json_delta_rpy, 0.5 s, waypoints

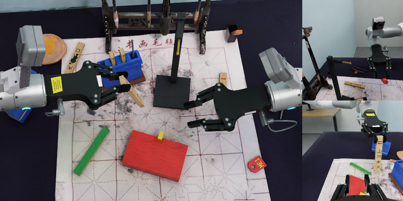R 401 -42 214, -9 96 -25, 100 9 0, 30. L 461 86 244, 18 -95 -26, -98 -19 0, 18. Camera 164 52 808, 41 -3 -91, -6 -100 0

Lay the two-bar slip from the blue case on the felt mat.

{"right": {"position": {"x": 0.1, "y": -1.6, "z": -1.1}, "rotation": {"roll": -0.5, "pitch": -0.2, "yaw": 0.1}, "grip": 0.40}, "left": {"position": {"x": -39.2, "y": -31.7, "z": 2.9}, "rotation": {"roll": -8.4, "pitch": -1.5, "yaw": -2.6}, "grip": 0.00}}
